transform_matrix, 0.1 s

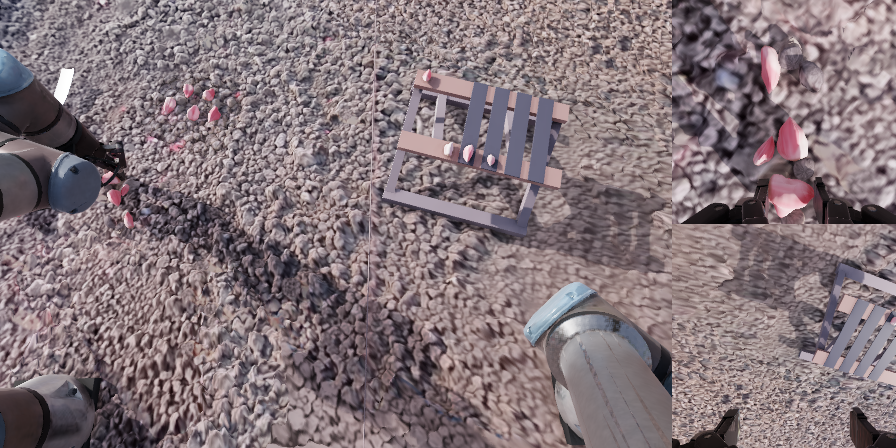R 380 -539 418, 47 2 -88, -2 100 1, 87. L 457 443 22, 0 0 -100, -28 96 0, 38. Camera 66 -5 764, 34 -2 -94, -3 -100 1
right matrix: -0.881 -0.017 0.473 0.380 -0.008 1.000 0.021 -0.539 -0.474 0.015 -0.881 0.418; gripper: 0.087
left matrix: -0.959 -0.283 0.003 0.457 -0.283 0.959 -0.002 0.443 -0.002 -0.002 -1.000 0.022; gripper: 0.038

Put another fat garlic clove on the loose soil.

right gripper: 0.088
left matrix: -0.959 -0.283 0.002 0.456 -0.283 0.959 -0.002 0.443 -0.002 -0.002 -1.000 0.033; gripper: 0.000
